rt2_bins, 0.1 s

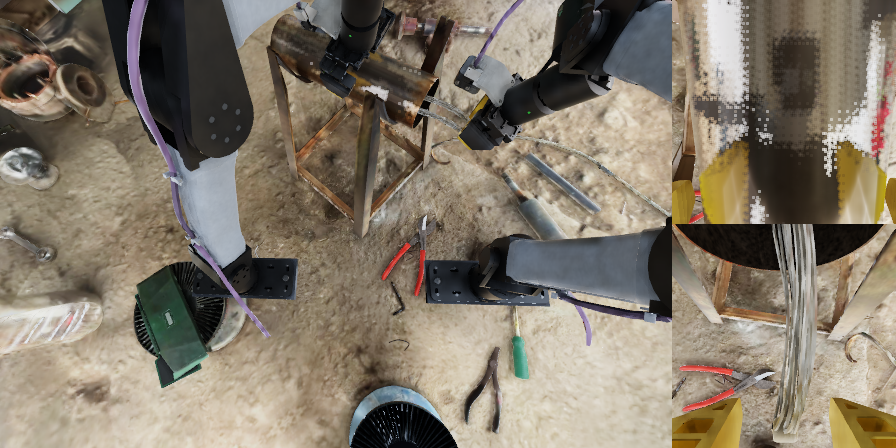R 272 -200 414, 27 42 -87, 84 -54 0, 41. L 394 10 447, 31 10 -94, 82 -52 21, 92. Camera -44 -6 851, 28 10 -95, 3 -100 -9

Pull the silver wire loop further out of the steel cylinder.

0 128 127 140 128 128 128 115 125 130 140 129 129 128 0
